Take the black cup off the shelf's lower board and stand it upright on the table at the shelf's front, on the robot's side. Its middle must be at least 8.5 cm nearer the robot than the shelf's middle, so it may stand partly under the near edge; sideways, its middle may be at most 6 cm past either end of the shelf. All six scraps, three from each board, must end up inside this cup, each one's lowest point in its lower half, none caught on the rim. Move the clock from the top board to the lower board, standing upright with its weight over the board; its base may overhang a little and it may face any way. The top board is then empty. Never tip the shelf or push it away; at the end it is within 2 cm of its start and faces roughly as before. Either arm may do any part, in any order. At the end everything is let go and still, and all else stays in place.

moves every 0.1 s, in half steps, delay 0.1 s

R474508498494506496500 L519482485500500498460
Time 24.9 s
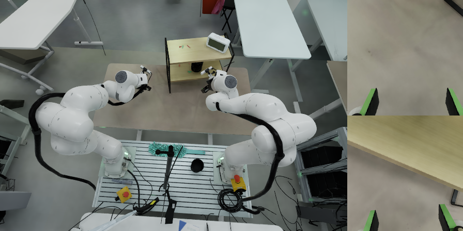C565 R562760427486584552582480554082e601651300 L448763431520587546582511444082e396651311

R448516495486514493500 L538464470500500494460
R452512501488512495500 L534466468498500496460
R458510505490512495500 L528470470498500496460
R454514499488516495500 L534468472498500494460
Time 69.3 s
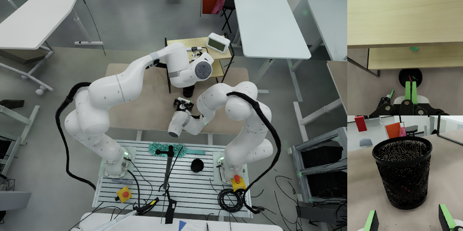C565 R525778414530526592595500469083e578666342 L528702416497575567599495510000e418655327

R516464475492500501500 L491522515514498493500
R519468485492500503500 L487520517514500497500
R532460492490500503500 L481522523518502495500
R539434489488498503500 L476538530522504495500
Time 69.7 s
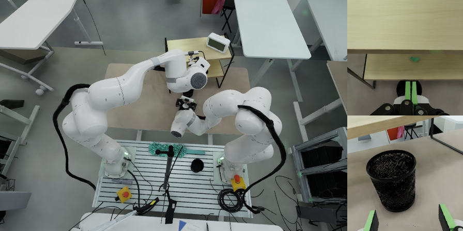C565 R529769410529532590595500469083e583656323 L526707420499566575599490510000e416654324

R523452483492498503500 L481528519514502495500
R523462485490498505500 L475518520512506499500
R532458492486500505500 L465518524514510505500
R535434490488498505500 L452530531516512505500
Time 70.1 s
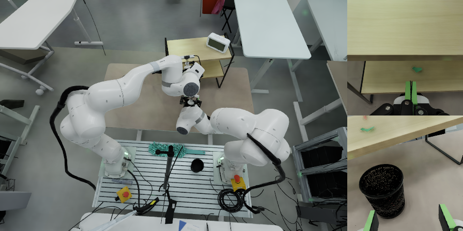C565 R537757408527540588596500471082e586653292 L520713426503556583599489504000e413653322

R521454483492498503500 L469522518512508501500
R523466487490500503500 L477516513510508505500
R528454492488498505500 L473518514513512509500
R531432486488496505500 L465526518513514511500
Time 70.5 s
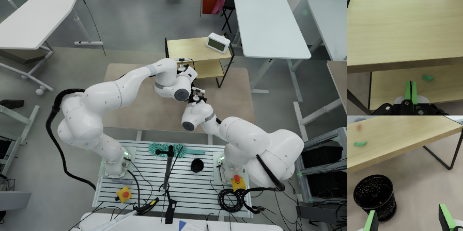C565 R542746406525546585596500472082e592656275 L514717430507548587600494496000e410652319

R525456480492498503500 L473520514508510505500
R523464487490496503500 L496524502510504503500
R528454492490492505500 L514536497516504505500
R535436488488490505500 L518552497520504505500
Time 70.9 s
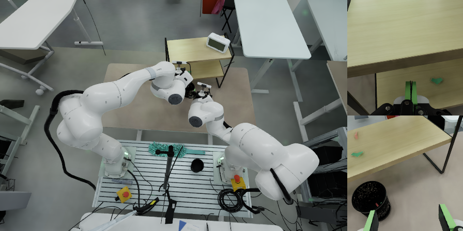C565 R548738404523550583597499474082e601659266 L512721432509542590600499490000e410652319

R523458485492494503500 L512536499514502501500
R523464488492490503500 L520528495512500499500
R530454494492484503500 L533532488514498499500
R540438491492480504500 L547548483518498497500
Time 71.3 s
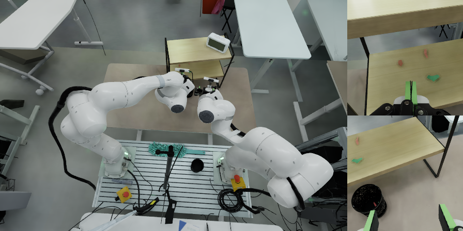C565 R554728402517555582598499481082e614663260 L517729430510532594599501489000e414654325

R523462488494486502500 L530536492512498499500
R524466494496480500500 L528530506512498499500
R530456498496470500500 L537532512516498497500
R534454496496474504500 L540540505514498497500
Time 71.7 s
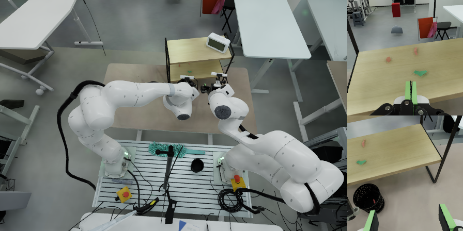C565 R561718402505557582600498495082e628671255 L524736429509521597600501490000e421658334

R530462492496472502500 L520526527510498499500
R528460498498466500500 L503494554506500500500
R540446501498460504500 L499498540
R538448496498458504500 L501510512
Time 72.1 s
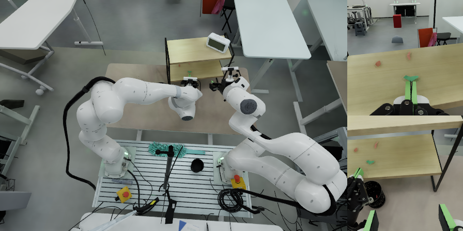C565 R570706401483558580598499522082e648684256 L529741437509514599600500491000e428663342

R536452498498460502500 L500502494
R536452500498462500500 L496498496
R522472499498476500500 L494502500
R514476499498480502500 L494502500
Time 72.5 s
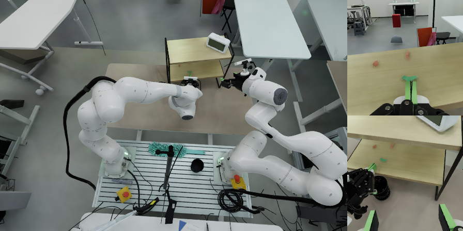C565 R576698401465558574590499543082e664698261 L529741436509514599600500491000e428663343

R516478501500480500500 L496500500
R524472500498478502500
R514478497496482502500e521520523
R506484498498486502500e509504513
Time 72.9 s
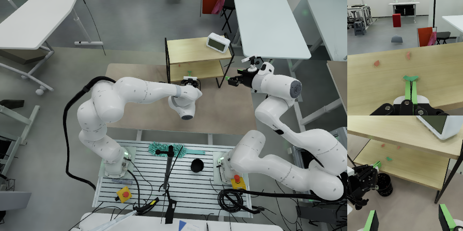C565 R580693401455558568583499555082e670704266 L529741436509514599600500491000e428663343

R510486499500490500500
R510488501498490500500
R506490500498488502500
R504488500498488502500
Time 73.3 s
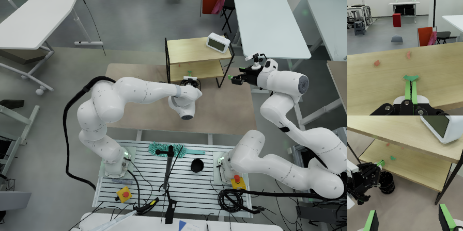C565 R582690401451558565579499561082e671705267 L529741436509514599600500491000e428663343

R506490500498490502500e502500504
R504492498498494502500e494490494
hold
hold
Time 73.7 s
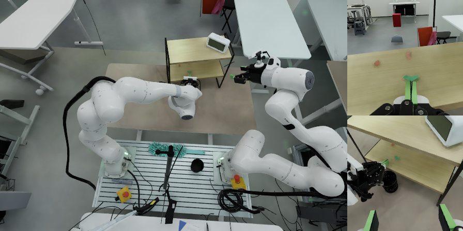C565 R584688401447558562576500565082e672705269 L529741436509514599600500491000e428663343

R496500500
hold
hold
hold
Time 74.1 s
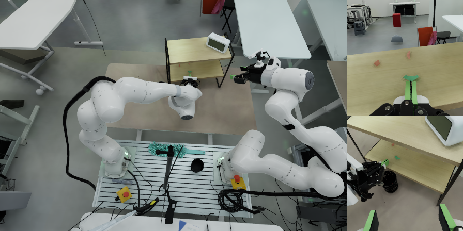C565 R584688401447558562576500565082e672705268 L529741436509514599600500491000e428663343

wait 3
L502500526500498500514
L503500552500496500507
L509504572500494500500
L510506565
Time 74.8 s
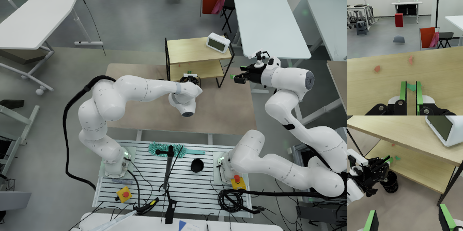C565 R584688401447558562576500565082e672705269 L528741445506515599600500494007e429665346

L510502537
L506500530500498500500
L506500532
L504504536
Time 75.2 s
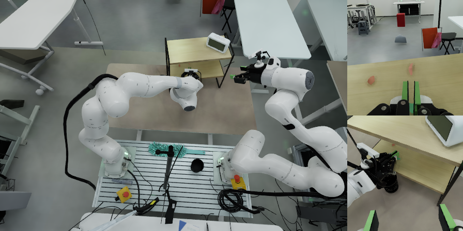C565 R584688401447558562576500565082e672705269 L530740453504515599600500496007e431668351

L504504528500498500500
L505500516
L504506506494498500500
L502516502486498501500
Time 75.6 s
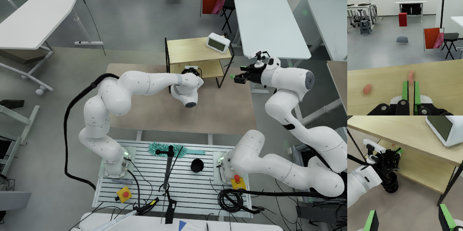C565 R584688401447558562576500565082e672705269 L530741457503516599600500497007e432670353

L502514502488500501500
L500508502
L500512498
L502510498
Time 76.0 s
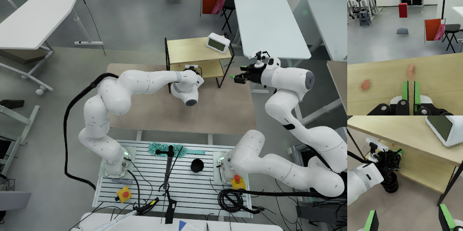C565 R584688401447558562576500565082e672705269 L530743457503522597600500497007e431670354

L500508500
L502506500
L502506500
L500508500
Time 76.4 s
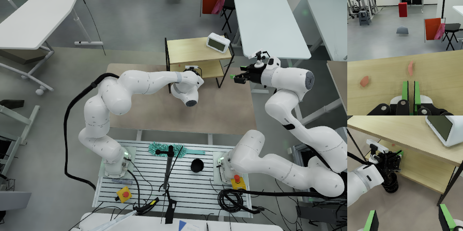C565 R584688401447558562576500565082e672705269 L530745457503522597600500497007e432671354

L500508500
L500508500
L500508500
L500508500
L500508500
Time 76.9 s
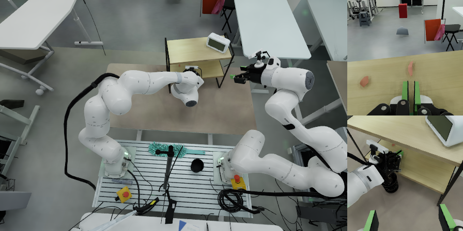C565 R584688401447558562576500565082e672705269 L530745457503521598600500497007e432671354

L500508500
L500508500
L500508500
L500502500
L500498500
L500498494
L499498490
L499500478
L498500468
L497500452
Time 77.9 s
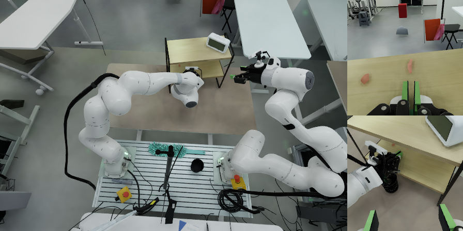C565 R584688401447558562576500565082e672705269 L530745454503522598600500497007e432670353

L494500440
L494500440
L493502446
L493500456
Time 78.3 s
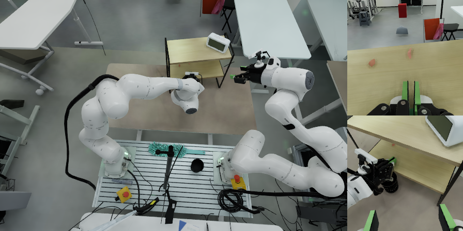C565 R584688401447558562576500565082e672705269 L530745442503521598600500497007e431666347

L495500458
L495500458
L495500458
L495500458
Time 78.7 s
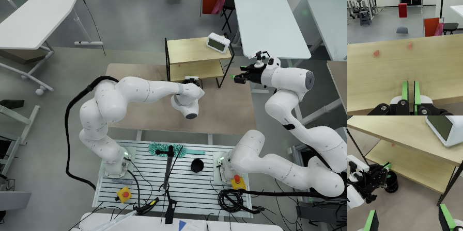C565 R584688401447558562576500565082e672705269 L530745435503521598600500497007e430665344

L495498458
L490480473508496499500
L487468483512492499500
L479480519510482499500
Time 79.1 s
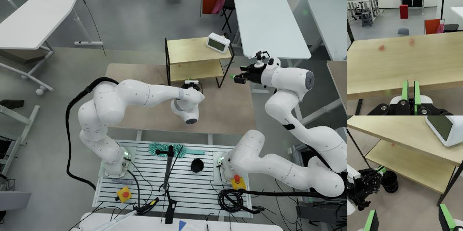C565 R584688401447558562576500565082e672705269 L528743428501519598600500499007e430664341

L473494550504474500500
L480500559500476502500
L485498549500478502500
L482490539502478500500
